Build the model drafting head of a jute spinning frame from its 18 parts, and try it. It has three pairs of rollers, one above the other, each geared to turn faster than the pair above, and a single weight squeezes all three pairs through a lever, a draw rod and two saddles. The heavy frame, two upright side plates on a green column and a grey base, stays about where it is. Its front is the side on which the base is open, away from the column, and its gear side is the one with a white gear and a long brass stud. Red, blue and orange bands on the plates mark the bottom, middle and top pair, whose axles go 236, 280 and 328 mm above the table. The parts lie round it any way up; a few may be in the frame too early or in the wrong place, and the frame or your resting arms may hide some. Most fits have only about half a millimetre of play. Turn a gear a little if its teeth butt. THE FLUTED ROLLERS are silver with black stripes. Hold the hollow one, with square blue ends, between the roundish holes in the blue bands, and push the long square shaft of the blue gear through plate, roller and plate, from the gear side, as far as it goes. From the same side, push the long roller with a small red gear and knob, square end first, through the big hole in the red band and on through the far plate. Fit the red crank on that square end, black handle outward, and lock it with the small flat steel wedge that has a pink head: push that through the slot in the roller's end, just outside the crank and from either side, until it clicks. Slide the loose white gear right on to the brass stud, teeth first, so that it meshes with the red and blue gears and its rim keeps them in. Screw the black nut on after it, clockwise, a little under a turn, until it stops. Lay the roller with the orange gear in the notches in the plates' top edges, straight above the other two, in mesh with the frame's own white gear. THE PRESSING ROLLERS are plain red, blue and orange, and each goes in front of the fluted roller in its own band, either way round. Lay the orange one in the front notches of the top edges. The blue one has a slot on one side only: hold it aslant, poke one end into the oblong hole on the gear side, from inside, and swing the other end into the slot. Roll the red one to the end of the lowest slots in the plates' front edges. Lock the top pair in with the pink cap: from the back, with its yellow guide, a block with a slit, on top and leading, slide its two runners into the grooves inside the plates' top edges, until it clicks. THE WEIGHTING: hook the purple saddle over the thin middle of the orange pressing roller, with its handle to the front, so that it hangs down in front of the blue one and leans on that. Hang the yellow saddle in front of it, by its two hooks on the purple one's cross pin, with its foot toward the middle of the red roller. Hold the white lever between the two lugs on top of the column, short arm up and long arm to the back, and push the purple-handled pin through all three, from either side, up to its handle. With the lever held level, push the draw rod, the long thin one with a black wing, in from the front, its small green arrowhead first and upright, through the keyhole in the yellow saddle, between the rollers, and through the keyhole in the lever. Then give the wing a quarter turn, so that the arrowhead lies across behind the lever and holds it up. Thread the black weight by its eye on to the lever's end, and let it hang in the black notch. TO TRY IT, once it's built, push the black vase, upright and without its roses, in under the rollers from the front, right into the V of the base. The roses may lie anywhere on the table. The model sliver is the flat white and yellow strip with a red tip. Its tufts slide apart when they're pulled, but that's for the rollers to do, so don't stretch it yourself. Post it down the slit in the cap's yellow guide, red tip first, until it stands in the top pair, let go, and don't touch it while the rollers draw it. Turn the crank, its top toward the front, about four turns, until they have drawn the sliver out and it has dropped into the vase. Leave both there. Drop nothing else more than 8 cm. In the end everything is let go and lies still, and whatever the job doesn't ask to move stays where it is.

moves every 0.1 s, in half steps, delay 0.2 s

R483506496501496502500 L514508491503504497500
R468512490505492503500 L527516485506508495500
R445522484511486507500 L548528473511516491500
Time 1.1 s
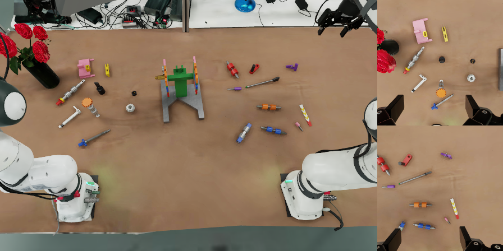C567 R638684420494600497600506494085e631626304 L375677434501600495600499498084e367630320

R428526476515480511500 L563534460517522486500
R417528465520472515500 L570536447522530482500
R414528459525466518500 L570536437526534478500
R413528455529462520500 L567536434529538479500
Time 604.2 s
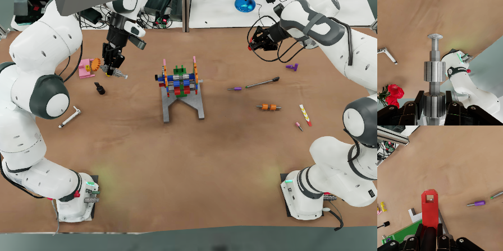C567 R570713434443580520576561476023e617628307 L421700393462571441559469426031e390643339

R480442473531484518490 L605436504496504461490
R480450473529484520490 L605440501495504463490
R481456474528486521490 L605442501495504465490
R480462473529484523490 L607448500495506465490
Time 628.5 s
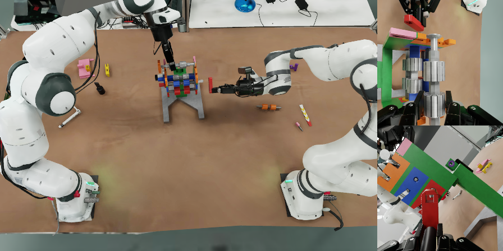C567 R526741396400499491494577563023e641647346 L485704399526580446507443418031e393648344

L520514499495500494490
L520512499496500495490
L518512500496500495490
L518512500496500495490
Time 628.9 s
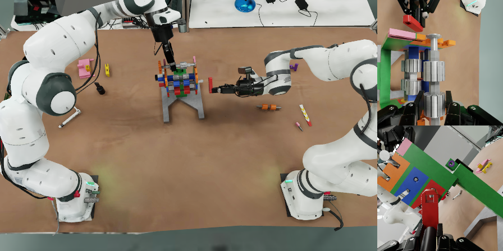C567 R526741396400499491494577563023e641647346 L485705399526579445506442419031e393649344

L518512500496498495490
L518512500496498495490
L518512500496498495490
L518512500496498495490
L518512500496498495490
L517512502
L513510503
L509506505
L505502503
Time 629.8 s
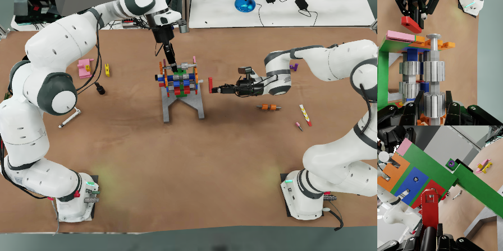C567 R526741396400499491494577563023e641647346 L487706398527578443506440420031e393649345

L503498503
L503498503
L503498503
L503498503
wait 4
L501502502
L500506500
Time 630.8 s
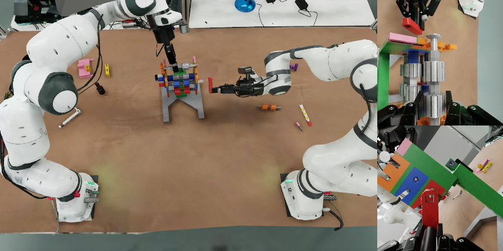C567 R526741396400499491494578563023e641647346 L487706399528578444506440420031e393650345

L500506500
L499506498
L499506498
L499506498
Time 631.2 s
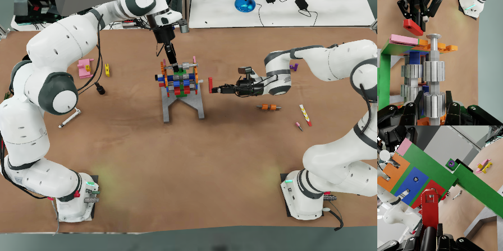C567 R526741396400499491494578563023e641647346 L488707399528578444506440420031e393650345

L499506498
L499506498
L499506498
L499506498
L499504498
L499504498
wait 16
L499504498
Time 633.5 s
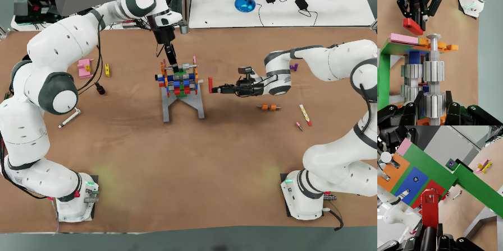C567 R526741396400499491494578563023e641647346 L487707399528578444506440420031e393650345

L499510498
L499510498
L499508498
hold
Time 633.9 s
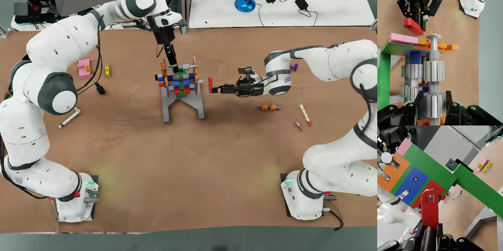C567 R526741396400499491494578563023e641647346 L487708399528578444506440420031e393649345

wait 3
L498502501
L498508501
L498508501
L498506501
L498504501
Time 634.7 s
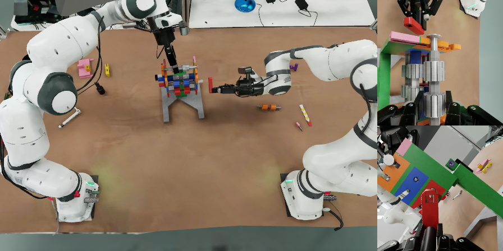C567 R526741396400499491494578563023e641647346 L487709399528578444506440420031e393649345

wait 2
L498508501
L498514501
L500520500
L500522500
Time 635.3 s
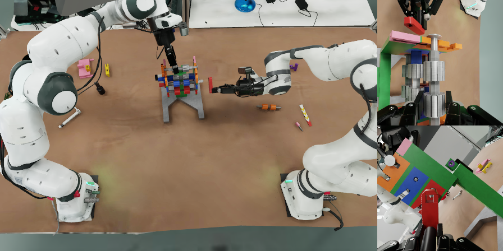C567 R526741396400499491494578563023e641647346 L487710399528578444506440420031e393649345

L500520500
L500518500
L500512500
L500506500
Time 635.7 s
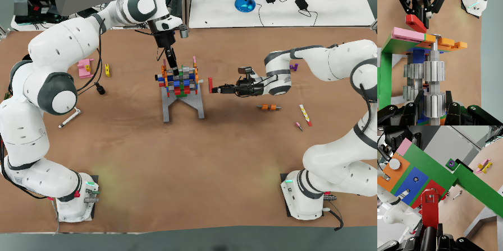C567 R526741396400499491494578563023e641647346 L487713399528578444506440420031e393649345

hold
hold
hold
R496502501506500501490 L500502500500502500516
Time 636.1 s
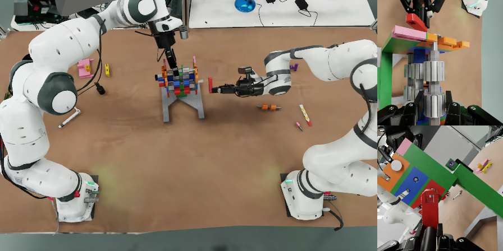C567 R526741396400499491494578563023e641647346 L488713399528578444506440420031e393649345

R491506502511500501490 L500502500500502500516
R488508505517498502490 L500502500500502500516
R484510506521498501490 L499502498500500500510
R481512508524498501490
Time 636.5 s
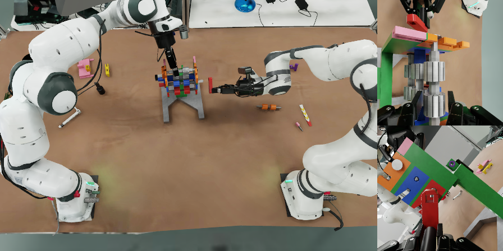C567 R526741396400499491493575565023e641647347 L488714399529578444505441420047e393649345

R480514507524498501490 L497502497
R478518508524498498490 L497502497
R478520508523498496490 L496500495
R482520507517498496490 L497500497
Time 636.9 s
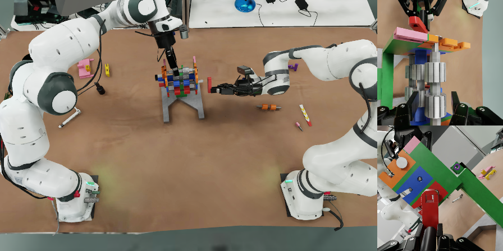C567 R524741396400497491491568573023e641648348 L488714399529578445506441420047e393649345

R487518506512498495490 L497500497
R491518505508498494490 L497500497
R494518505506498495490 L497500497
R495518504505498493490 L497500497
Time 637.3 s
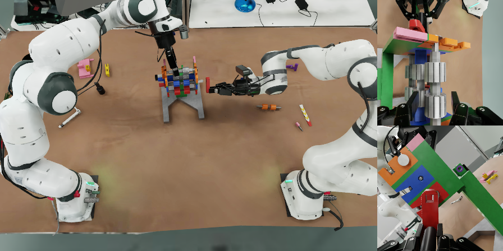C567 R522742397401497490491564576023e641649349 L488714399529578445506441420047e393649345

R494518502505498493490 L497500497
R496518501505498493490 L497500497
R496518501505498493490 L497498497
R496518501505498493490
R496518501505498493490
R496518501505498493490
R494514499505498496490
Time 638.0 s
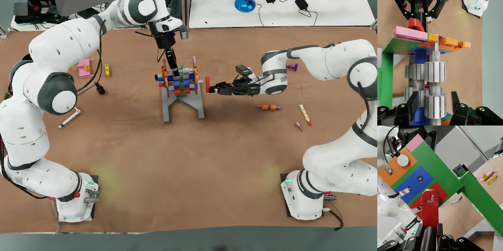C567 R522742397400498490491564577023e641649349 L488714399529578444506441420047e393649345

R497510500
R499506498
R501504502
R503504500
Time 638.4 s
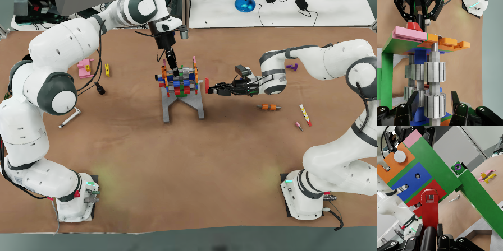C567 R521743397400499490492563578023e640650350 L488714399529578445506441420047e393649345

R503504500
R502504499
hold
hold
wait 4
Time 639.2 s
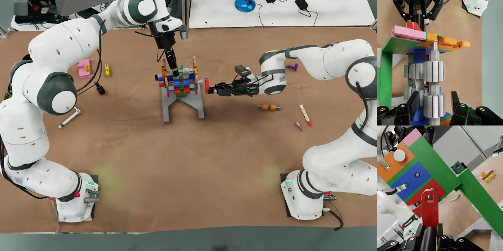C567 R522744397401500490492562578023e640650350 L488714399528578444506441420047e393649345

hold
R496498498495500497490
R489498496490500498490
R489496496489500496490
R490494498490500498490
R494494502490500498490
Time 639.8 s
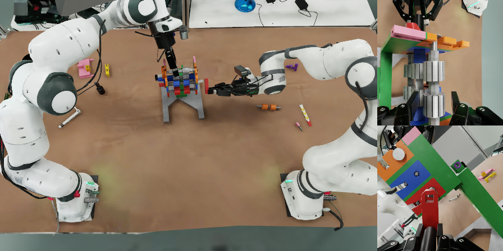C567 R521744396401500489492563577023e640650350 L487714398528578444506441420047e393649345

R497494503493500498490
R498494504493502498490
R500494503493502498490
R498494501493500498490
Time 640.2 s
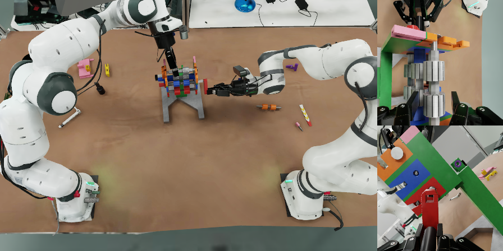C567 R520744396401501489492564577023e639650350 L487714399528578444506441420047e393649345

R498494501493500498490
R498494501494500499490
R498494501494500499490
R500494500494500499490
R500494500494500499490
R500494500494500499490
R500494500494500499490
R500494500494500499490
R497494500494500499490
R497494500
R499494498
R499494498
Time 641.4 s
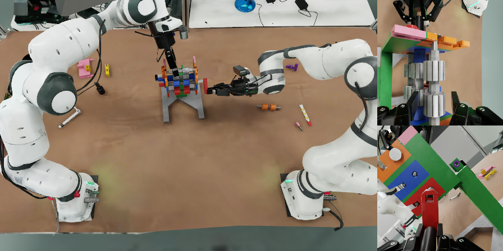C567 R520744397401501489492565575023e639650350 L487714399528578444506441420047e393649345

R499496498
R499496498
R499496498
R499496498
R499496498
R499496498
R499496498
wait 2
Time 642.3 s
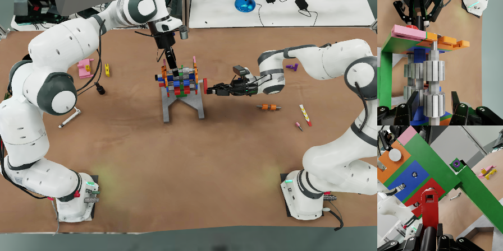C567 R520744396401500489492566575023e639650350 L487714398528578444506441420047e393649345

hold
hold
R498498501
R494498502
R494498502
R496500501
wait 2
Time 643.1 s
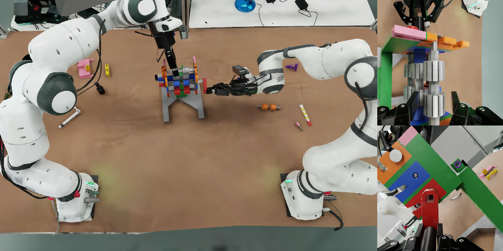C567 R519743396401500488491566575023e639650350 L487714399528578444506441420047e393649345

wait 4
R494502499
R489500499
R490500501
R493500501
R496500501
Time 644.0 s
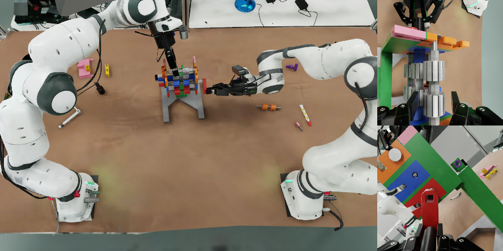C567 R519743396401501488492566575023e639650350 L487714399528578444506441420047e393649345

R496500501
R496500501
R496500501
R496500501
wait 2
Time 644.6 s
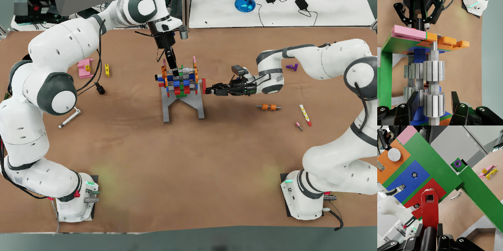C567 R518743396401501488492566575023e638650350 L487714399528578444506441420047e393649345

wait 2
R497500500
R493502501
R493502501
R496502501
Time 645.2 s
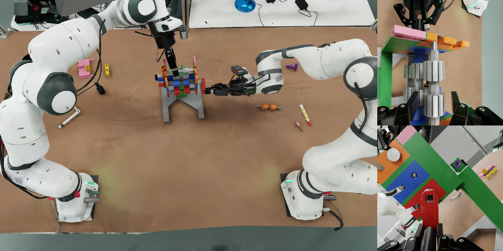C567 R518743396401501489492566575023e638650350 L487714399528578444506441420047e393649345

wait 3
R496500501
R490500501
R490500501
R493500501
R496500501
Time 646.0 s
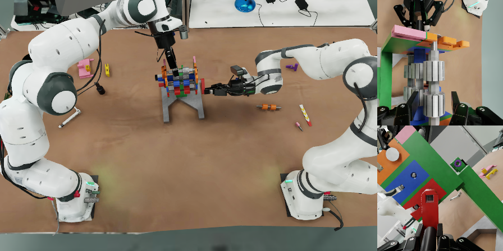C567 R517743396401501489492566575023e638650350 L487714399528578444506441420047e393649345

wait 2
R491500502
R484500500
R487500500
R484502500
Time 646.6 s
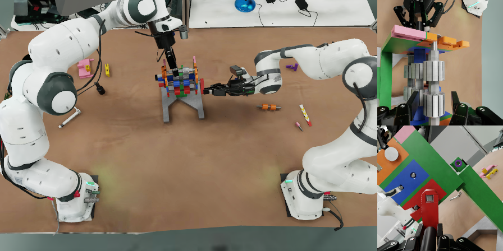C567 R516743396401501489492566575023e637650351 L487714399528578444506441420047e393649345

R484500500
R487500500
R484500500
R484500500
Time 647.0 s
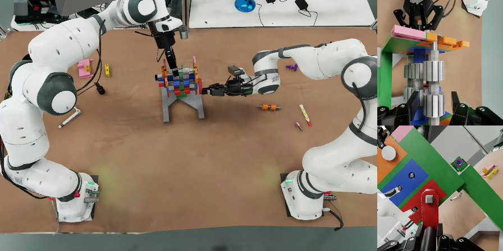C567 R513743396401501489492566574023e636651352 L487714399529578444506441420047e393649345

R486500499
R490500501
R496500501
hold
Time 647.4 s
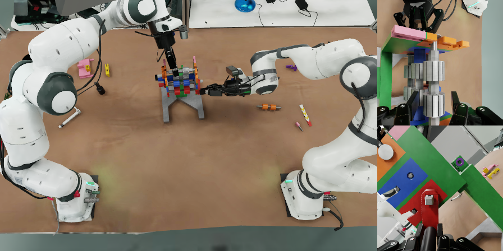C567 R511743396401501489492567574023e636651352 L487714399529578444506441420047e393649345

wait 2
R499504506514500501490
R499508511527500501490
R499510514537500503490
R497510515542498504490
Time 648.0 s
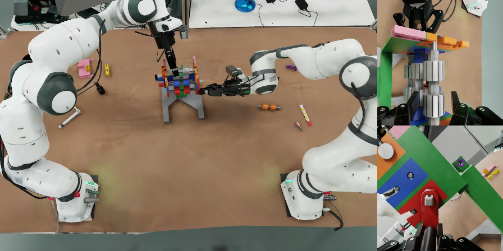C567 R511744396401501489492562578023e636652352 L487714399529578444506441420047e393649345

R498510517545498504490
R498510517545498504490
R498508520548498504490
R498508520548498504490
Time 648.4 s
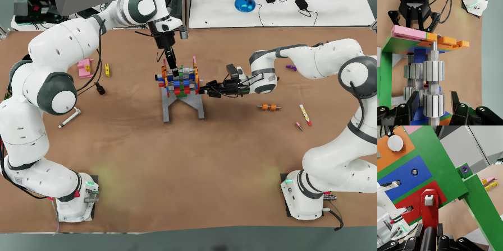C567 R511745399401502490492544590023e636653354 L487714399529578444506441420047e393649345

R498506520547498503490
R498504520547496503490
R498502520547496503490
R498502520547496503490
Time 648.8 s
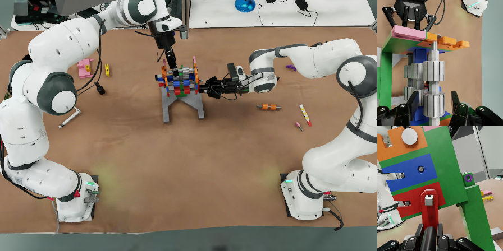C567 R511746401400502491492521597023e635654355 L487714399529578444506441420047e393649345

R499500514534496503490
R498500507520496502490
R500500503508496501490
R498500501504496499490
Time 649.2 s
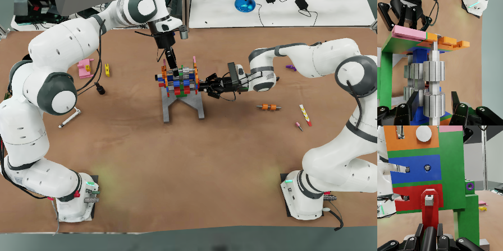C567 R511746404400502492492502600023e635655355 L487714399529578444506441420047e393649345

hold
R500500500503496500519
R500500500503496500519
R500500500503496500519
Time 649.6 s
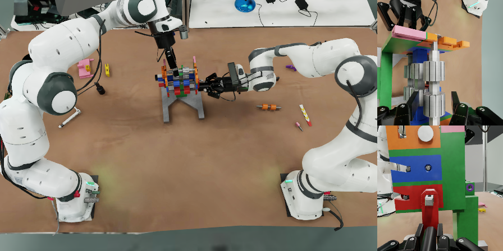C567 R510746404400502492492501600023e635655356 L487714399529578444506441420047e393649345

R500500500502496499512
hold
R503504495
R505504493
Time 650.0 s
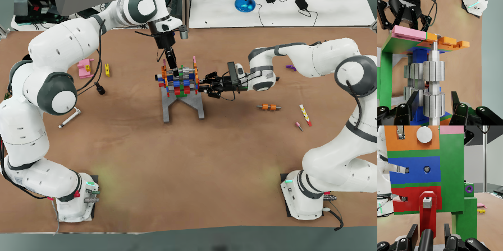C567 R510746404400502492492500600042e635655356 L487714399529578444506441420047e393649345

R506506495
R506506495
R506506495
R506506495
R506506495
R505504493
R503502495
R502500496
hold
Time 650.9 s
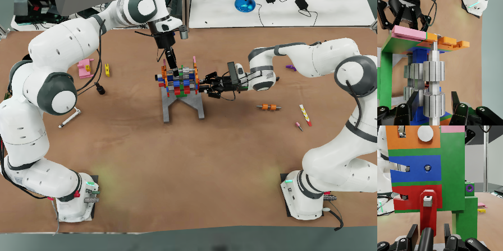C567 R510746404400503491491500600042e635655356 L487714399529578444506441420047e393649345

hold
hold
hold
hold
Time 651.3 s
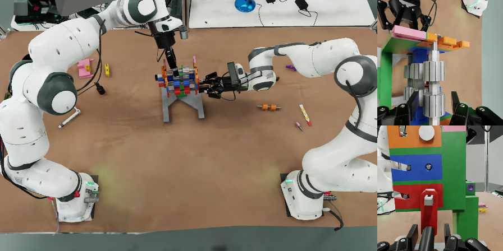C567 R510747404401503490490500600042e635655356 L487714399529578444506441420047e393649345

hold
R514496501 L496490508
R528496503 L492480515
R539496504 L488470523
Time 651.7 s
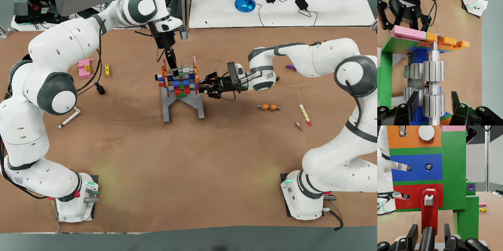C567 R511747404401503490490500599042e635656356 L487713399528578444506440420047e393649345

R548494504 L487466529
R554492502 L486462533
R557490500 L487462537
R564490496 L481450539
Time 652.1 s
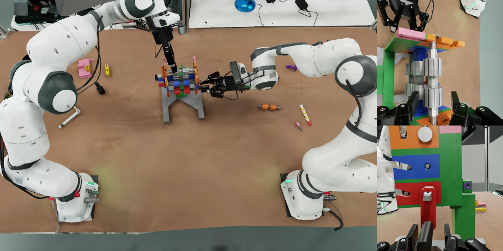C567 R515747406401502490490501599042e637656356 L485708401529577444505440420047e393650347

R570490494 L475438539
R572486490497502490485 L458436537504500505500
R572480487492504481485 L444436536506498508500
R568476482488506473485 L437444531508498509500
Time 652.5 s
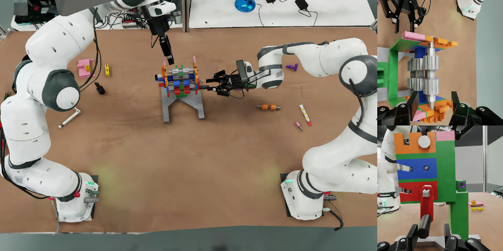C567 R523747407401502490490501599042e639653353 L482699405529577443505439421047e392653349

R563476479489506468500 L423466530513494515500
R560480476488508463500 L412486529517492520500
R558486475488508461500 L404500525520492525500
R559494477488508461500 L395512517523492528500
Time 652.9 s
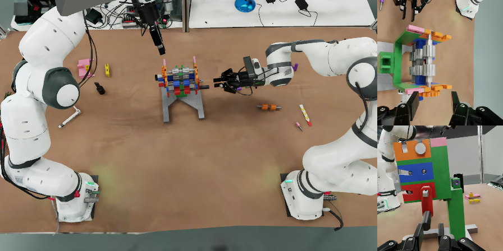C567 R531743408401511492493509599027e639646346 L472691410529578445508441420047e390653350

R562496477488510461500 L388520512524494529500
R566500479488510461500 L385528512524494529500
R553502482491508471500 L413526508521498522500
R554504484491508471500 L414534512519498520500
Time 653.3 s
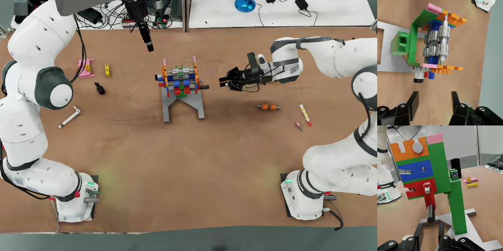C567 R538742406404527493497518598027e635638335 L459691413522585452518448417047e387648347

R560506484491510471500 L411542515521500522500
R567506486490510466500 L400550521523500525500
R556504490494510474500 L418540517521500519500
R561504489493510472500 L415538516520502517500
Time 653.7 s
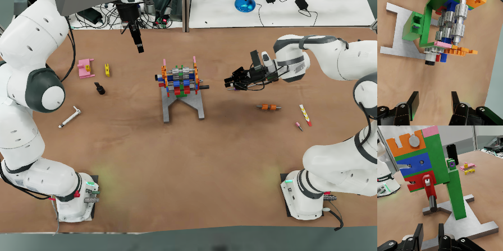C567 R544741405408538493502524597027e632633327 L449696416515589457525455414047e384644342

R564506486491510471500 L409540519519502520500
R574508485490510466500 L399546522522504523500
R561506489494510474500 L418538517518504519500
R558506488494510474500 L418540517518506519500
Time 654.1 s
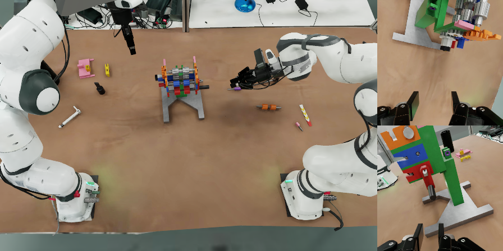C567 R551741404413549492508530595027e630631321 L439702419509592462529462412047e382641339

R557508487491510471500 L413542520518506522500
R559510487490510466500 L402548527520506525500
R548506492494510474500 L420536520518506519500
R553506492495510475500 L417536519517508517500
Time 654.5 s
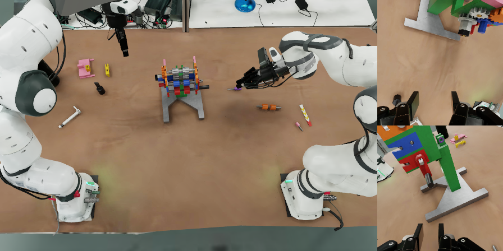C567 R558742403419559491514534593027e627629316 L430708422501594467533469411047e381640337

R561510489493510472500 L413538523515508518500
R571512488492510468500 L402544527517510520500
R558508491495508475500 L420534520514510517500
R556508490495508475500 L421536521514510517500
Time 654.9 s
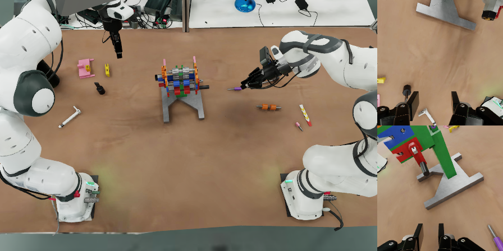C567 R564743402427568490522537590027e626628312 L420715426494595471534475410047e380639337

R559510487494508474500 L417538525515512521500
R567512486490510469500 L408544530516512523500
R552508488494508477500 L425532523513512518500
R551506489494508477500 L424536524511512517500
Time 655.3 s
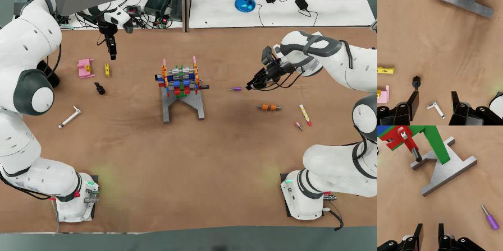C567 R572744401436576488529539588027e625627310 L411721430486596474535481408047e379639337

R552508488492508475500 L421540530511514517500
R559510487490508472500 L413548539511514519500
R546504490493506480500 L429538530510512515500
R544502490493506480500 L430542535508514516500
